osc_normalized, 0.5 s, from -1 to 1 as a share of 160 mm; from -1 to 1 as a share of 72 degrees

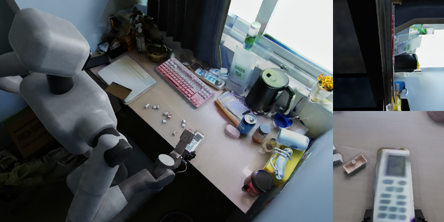R 293 -301 23, 71 12 -70, 16 -99 0, 56. L 177 271 14, 89 -45 -1, 1 0 100, 23. Camera -50 -523 1039, 35 38 -86, 73 -68 0

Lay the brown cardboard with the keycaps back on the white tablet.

[0.000, 0.000, 0.000, 0.000, 0.000, 0.000, 0.58, -0.001, 0.000, 0.000, 0.000, 0.000, 0.000, 0.38]
